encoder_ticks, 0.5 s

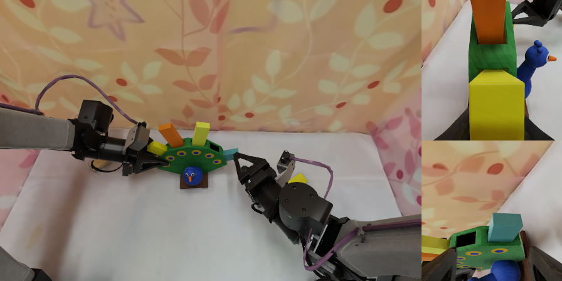R joints 52 95 11 66 21 81, 265 -74 111, 83 47 -28, -11 -36 -93, 58. L joints -6 112 50 -14 70 69, 299 118 84, -2 -94 -33, -99 -1 10, 27. Camera 53 3 574, 52 -1 -86, -1 -100 0
2635,3124,2177,2794,2285,2975,58,1975,3318,2619,1885,2848,2831,27

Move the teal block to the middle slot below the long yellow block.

2624,3190,2173,2885,2263,2974,58,1975,3318,2619,1885,2848,2831,0
